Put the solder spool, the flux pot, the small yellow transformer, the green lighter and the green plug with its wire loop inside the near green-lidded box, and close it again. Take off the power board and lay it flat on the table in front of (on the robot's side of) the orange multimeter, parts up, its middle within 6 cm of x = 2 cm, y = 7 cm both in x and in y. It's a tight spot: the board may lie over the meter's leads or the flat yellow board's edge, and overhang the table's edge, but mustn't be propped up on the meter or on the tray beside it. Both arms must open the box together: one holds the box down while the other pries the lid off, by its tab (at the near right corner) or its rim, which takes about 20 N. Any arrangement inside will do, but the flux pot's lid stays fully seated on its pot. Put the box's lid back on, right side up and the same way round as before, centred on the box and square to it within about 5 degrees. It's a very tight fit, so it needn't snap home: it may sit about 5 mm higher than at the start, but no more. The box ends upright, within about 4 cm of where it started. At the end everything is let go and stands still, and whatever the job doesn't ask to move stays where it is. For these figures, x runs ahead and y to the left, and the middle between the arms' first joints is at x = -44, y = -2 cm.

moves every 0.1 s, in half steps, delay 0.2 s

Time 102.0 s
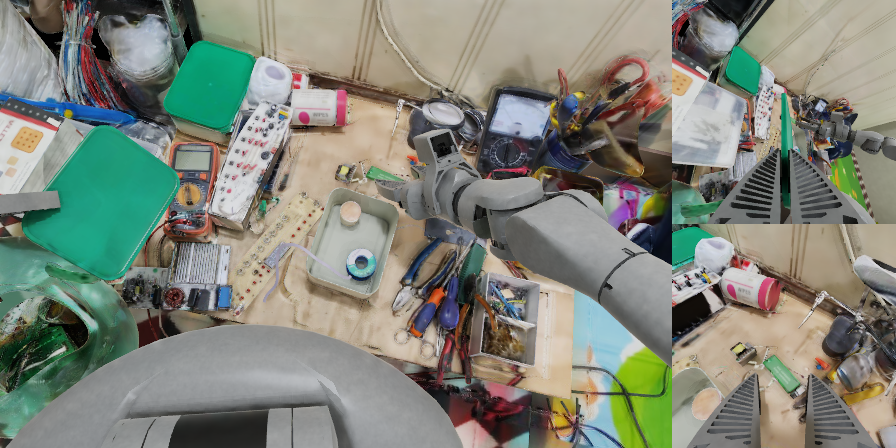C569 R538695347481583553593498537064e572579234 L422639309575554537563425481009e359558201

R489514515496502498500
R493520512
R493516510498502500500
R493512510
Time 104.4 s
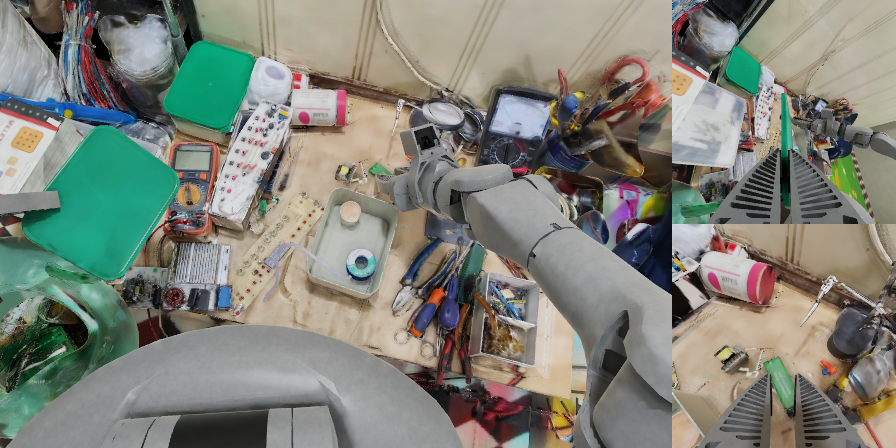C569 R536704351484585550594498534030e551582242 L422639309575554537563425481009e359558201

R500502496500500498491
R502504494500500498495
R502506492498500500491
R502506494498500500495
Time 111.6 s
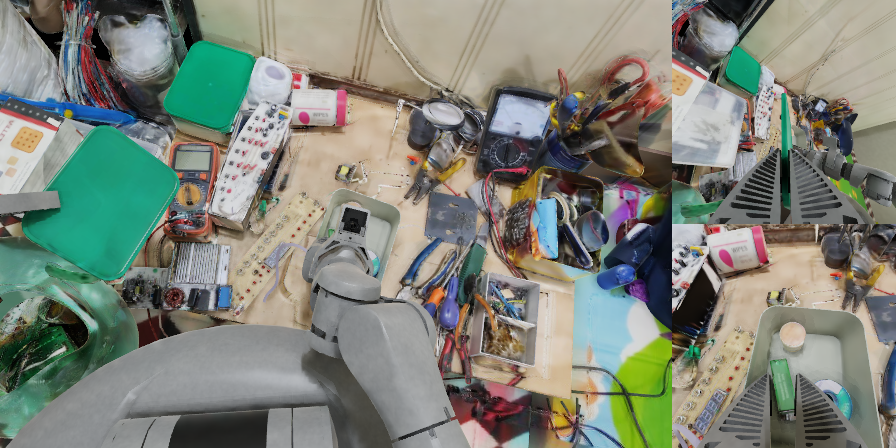C569 R511700316507588547597504477032e527600200 L422639309575554537563425481009e359558201

R496392498500498500511e467494486
R494390498e450490493
R488434497
R488478499
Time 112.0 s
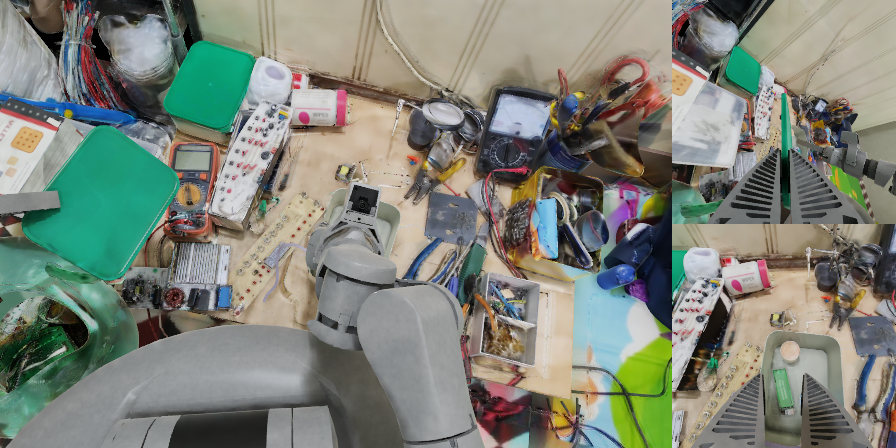C569 R512681316508588547597504477050e525600198 L422639309575554537563425481009e359558201

R496500498
hold
hold
R508502506502502502500e500500502
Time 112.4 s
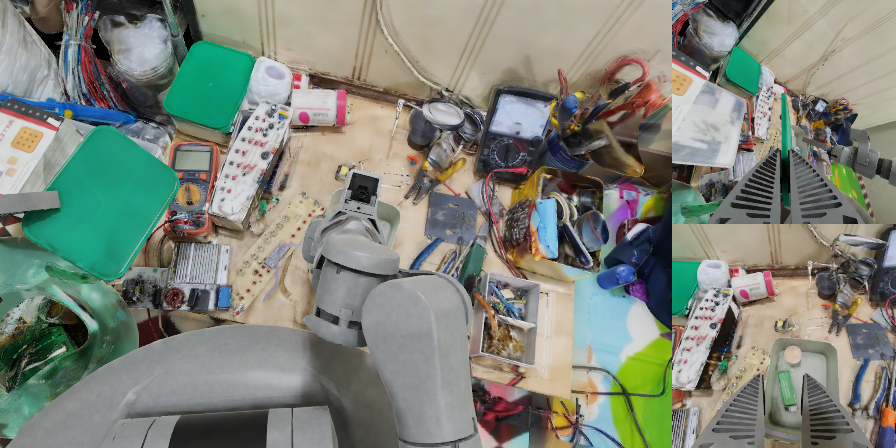C569 R511676316507588547597504478051e521599199 L422639309575554537563425481009e359558201

R524510531502508500500e493496518
R545520563504514498500e484490543
R553522591508518498500e474482565
R550524603510516501500e470476576
R534524606510512503500e467466586
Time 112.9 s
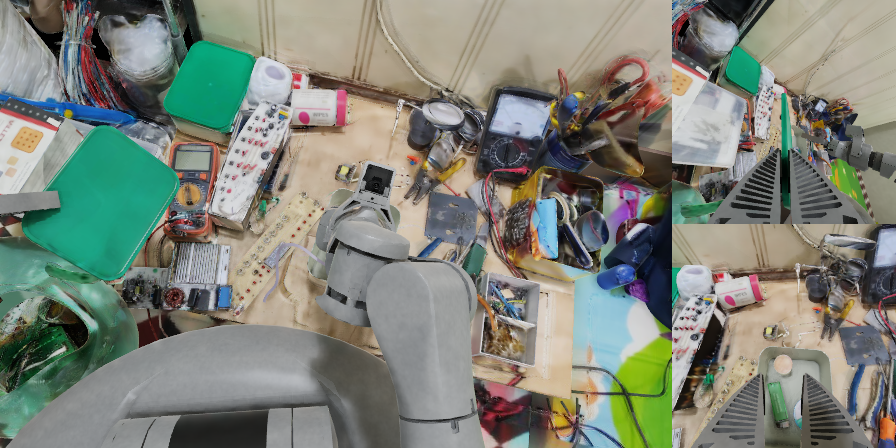C569 R518680323511587548596503471051e519597204 L422639309575554537563425481009e359558201

R510520603508506502500e465460590
R482516597508500502500e465454586
R457510586508492504500e470452576
R440504571508488504500e474456563
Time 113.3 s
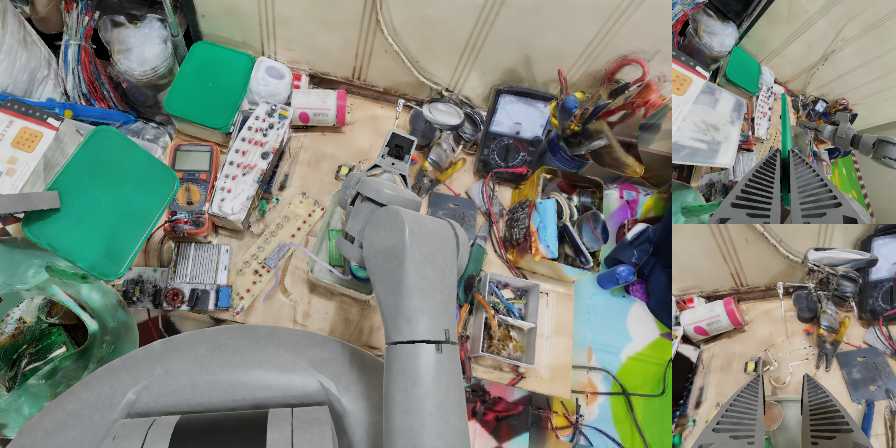C569 R526687341515585550593504464051e513591218 L422639309575554537563425481009e359558201

R437498555506488504500e479464547
R454494535504492504500e486476529
R479490521e495488514
R493492512
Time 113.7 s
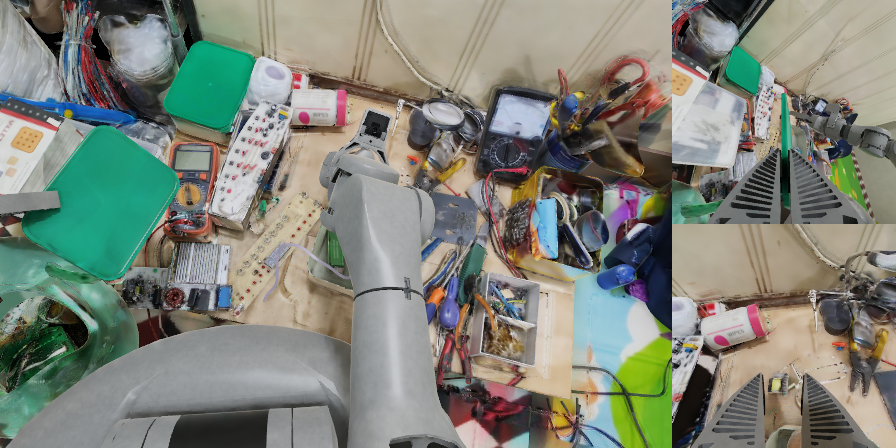C569 R517690352510584554595508471051e508584229 L422639309575554537563425481009e359558201

R500494508
R500494508
R500494508
R500494508
R500496506
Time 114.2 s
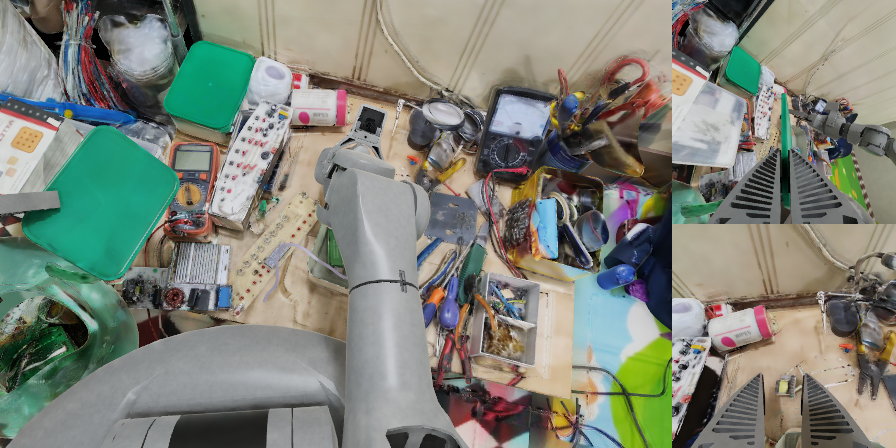C569 R516689353509584554595508471051e508583231 L422639309575554537563425481009e359558201

R500498504
hold
hold
hold
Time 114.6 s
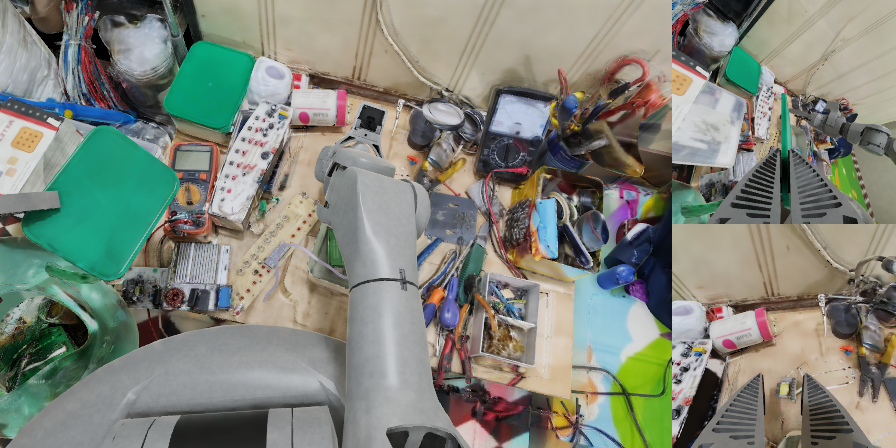C569 R516689353509583554595509472051e508583231 L422639309575554537563425481009e359558201

R500510500
R500524500500502500500
R500530498500504500500
R502528498500506500500
R502528498e519502511
R502530498e523502513
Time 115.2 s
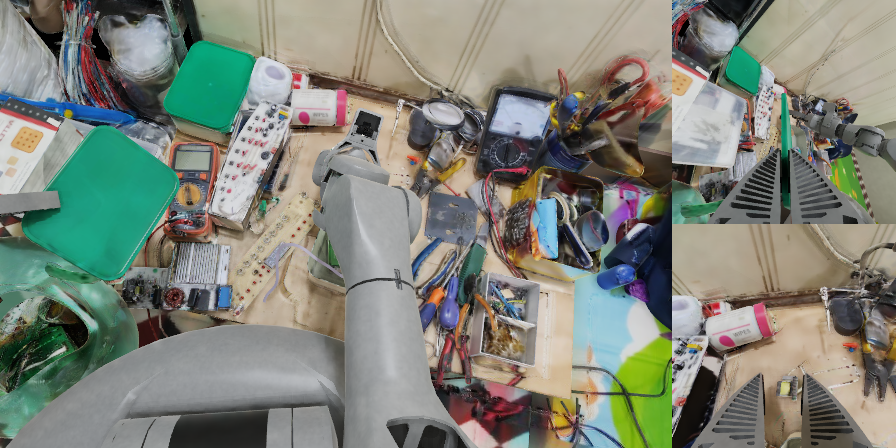C569 R515692354509583555595509471051e508582232 L422639309575554537563425481009e359558201

R516532497500504498500
R508530498
R502528500
R502518502
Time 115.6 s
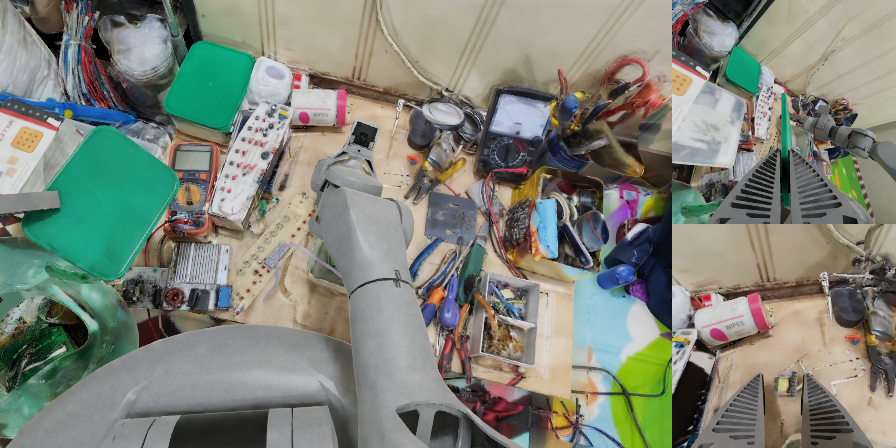C569 R515699353510583555595509469051e511582236 L422639309575554537563425481009e359558201

R502510502
R502508502
R502506500498502500494
R502502500500502500494
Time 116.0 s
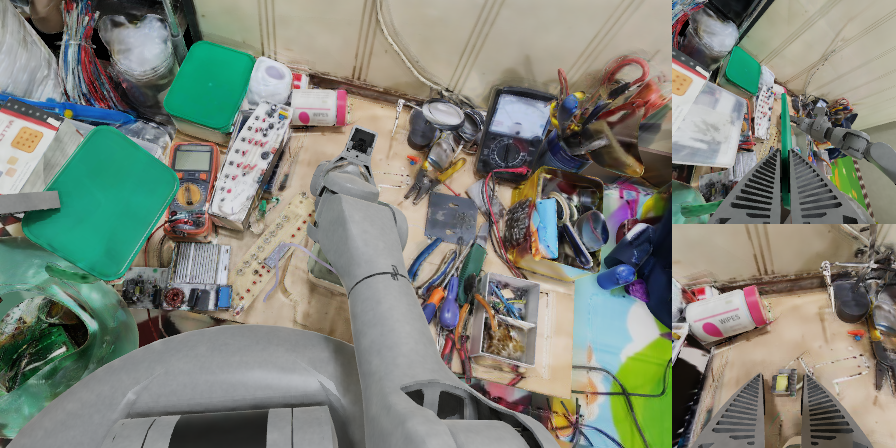C569 R515702353511583555595508469051e513579240 L422639309575554537563425481009e359558201

R502500502500502500488e506504498
R502502498500502502488
R516504495498502498488
R508504494498500500488
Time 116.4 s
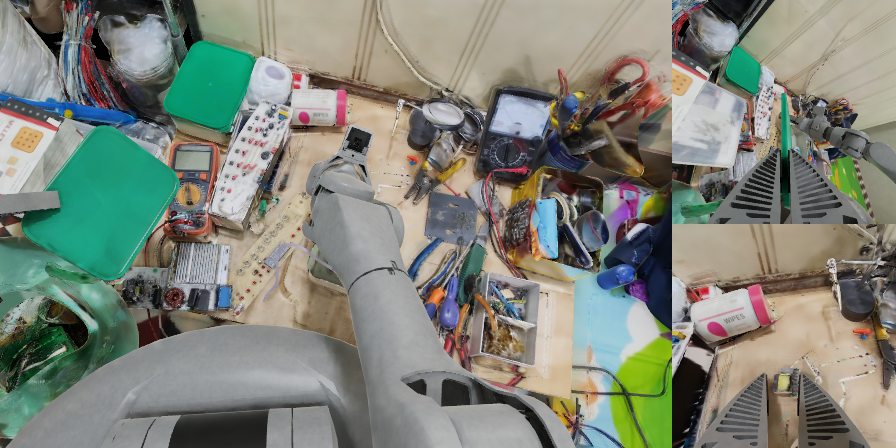C569 R514702354510583555594509469037e513578241 L422639309575554537563425481009e359558201

R498508492498500500488
R498506492498500500488
R500506492498500500494
R500506492498500500494
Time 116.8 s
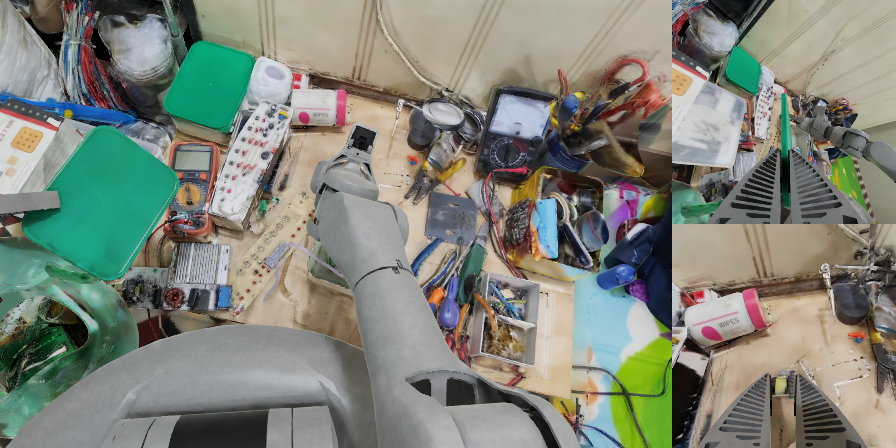C569 R515702355511583555594509468031e514579241 L422639309575554537563425481009e359558201

R498490492498500500494
R500472494498500500504
R498428498
R496396498
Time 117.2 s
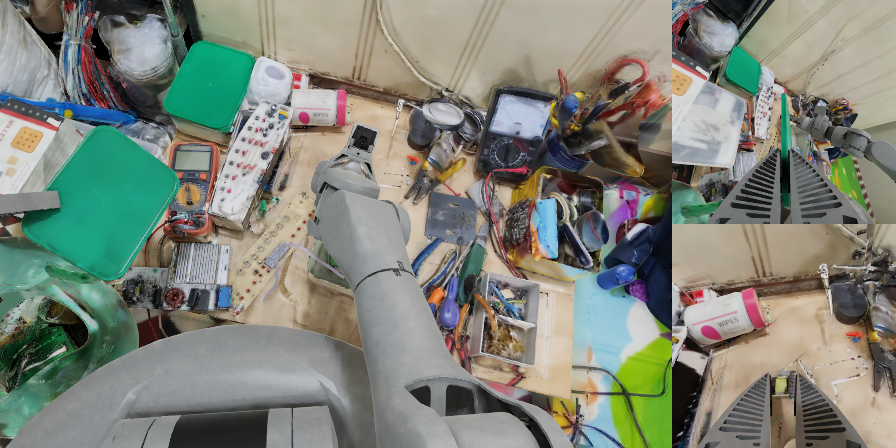C569 R516700354511583554594508468031e513581238 L422639309575554537563425481009e359558201

R492430496
R490478495
R490500497
R492496502
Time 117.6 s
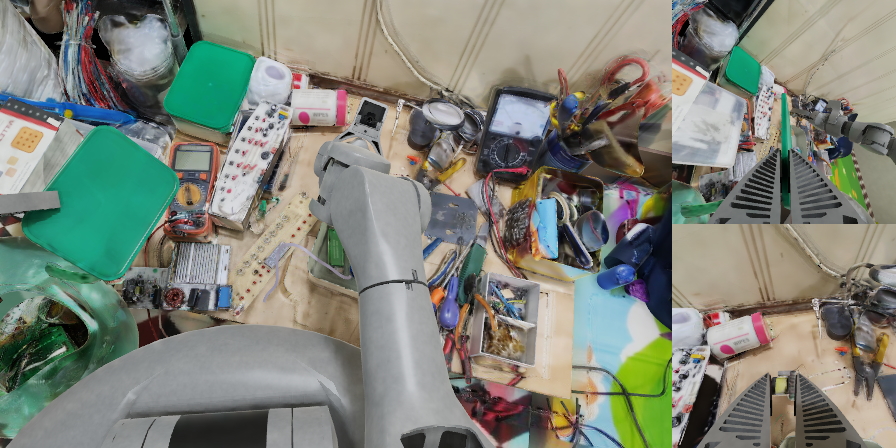C569 R516687354512583554594508467031e512586230 L422639309575554537563425481009e359558201

R492496502
R498498502
hold
hold
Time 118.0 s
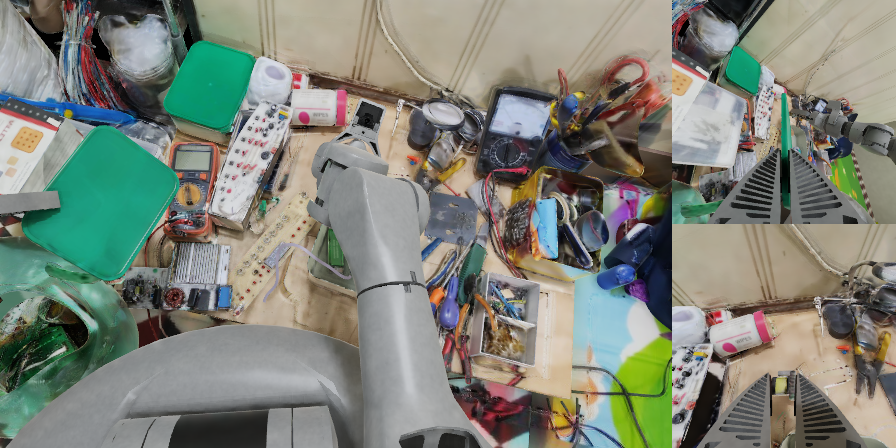C569 R515687353511583554594508468031e512586229 L422639309575554537563425481009e359558201

hold
R510498497e504506492
R539492488502504494500e517520477
R566486470501504488500e537536456
R579484448499502484500e554548439
R570482426499498480500e565550422
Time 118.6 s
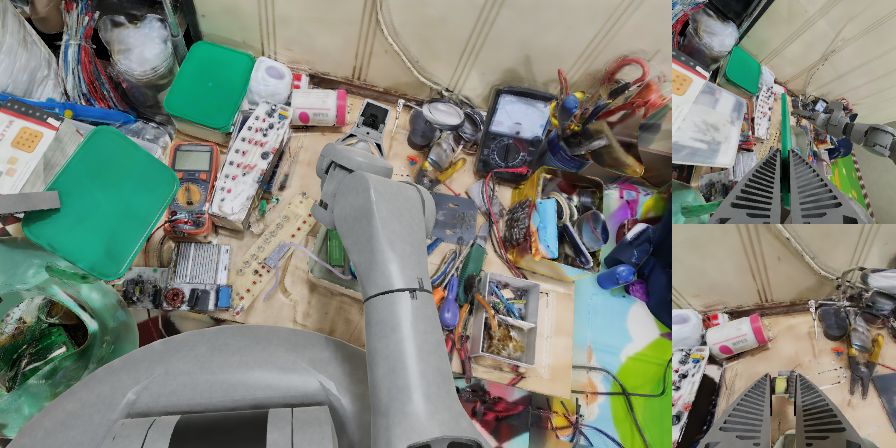C569 R519685352513583555594507467031e514589226 L422639309575554537563425481009e359558201

R543484406497492482500e569548410
R512490391493484484500e571538408
R492496387491480485500e567528416
R482500399491482489500e554518431
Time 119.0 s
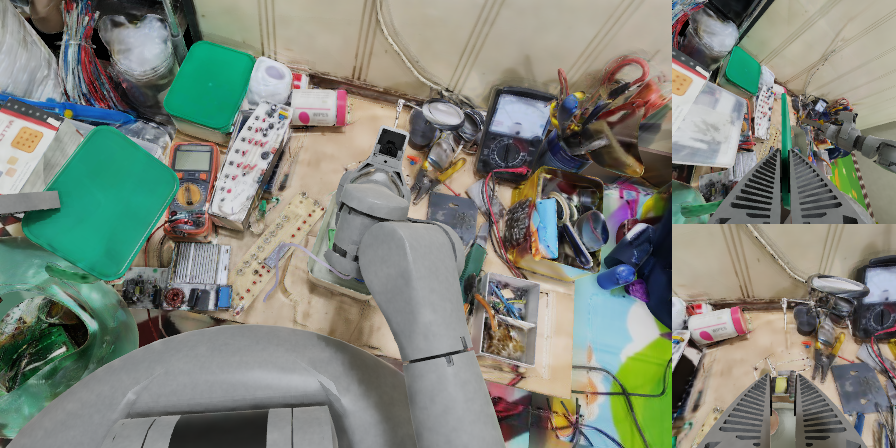C569 R527681338520581555595496470031e525597212 L422639309575554537563425481009e359558201

R488502431494488494500e537508454
R498502470e517504479
R505502490
hold
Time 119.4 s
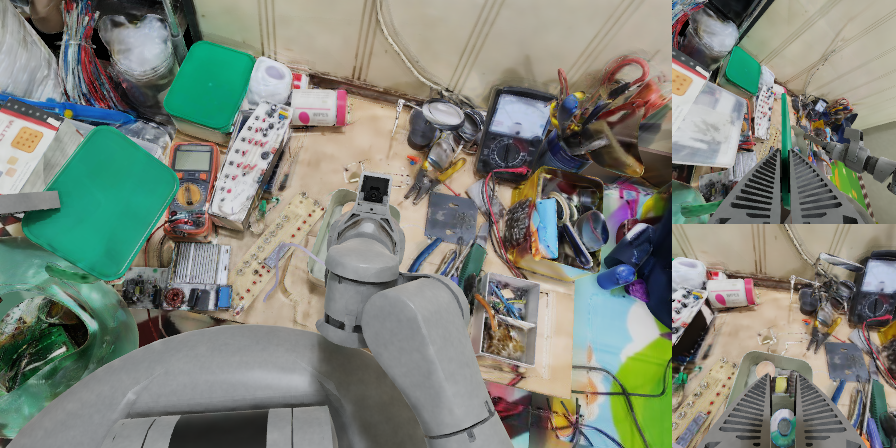C569 R523680321519583553598490481031e535601200 L422639309575554537563425481009e359558201

hold
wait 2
R502512500
R502524500
R504528502
